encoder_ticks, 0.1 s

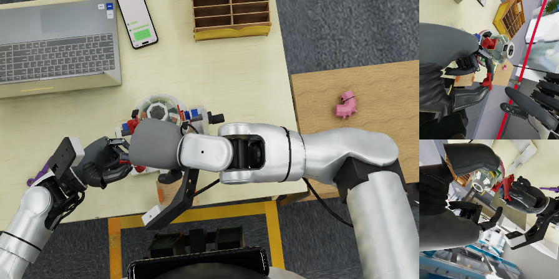R joints -62 -13 75 -106 36 41 12, 297 64 313, 15 33 -93, 55 76 35, 71, tips 77 64 136, 74 141 146, 46 91 76, 21 106 83, 1 113 79. L joints -13 20 -35 -86 27 -28 -8, 308 93 274, -37 -92 15, -86 40 30, 11, tips 58 -115 88, 55 -130 122, 32 -104 59, 13 -114 66, -8 -116 61. Camera 140 -43 1233, 20 -2 -98, -12 -99 0
1347,1904,2904,841,2454,2511,2186,71,77,64,136,74,141,146,46,91,76,21,106,83,1,113,79,1904,2278,1646,1075,2357,1726,1956,11,58,-115,88,55,-130,122,32,-104,59,13,-114,66,-8,-116,61

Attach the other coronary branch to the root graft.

1345,1933,2924,852,2571,2519,2141,75,77,64,136,74,141,146,46,91,76,21,106,83,1,113,79,1904,2278,1646,1075,2358,1726,1956,0,58,-115,88,55,-130,122,32,-104,59,13,-114,66,-8,-116,61
